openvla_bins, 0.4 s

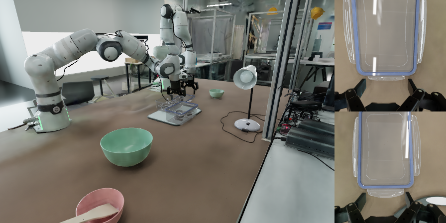R 75 -84 1478, 11 85 52, 86 18 -47, 84. L 189 -154 1661, -1 94 35, -86 -18 48, 87. Camera 465, -1 -93 -36

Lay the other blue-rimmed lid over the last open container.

128 128 128 128 128 128 244 128 128 128 128 128 128 254
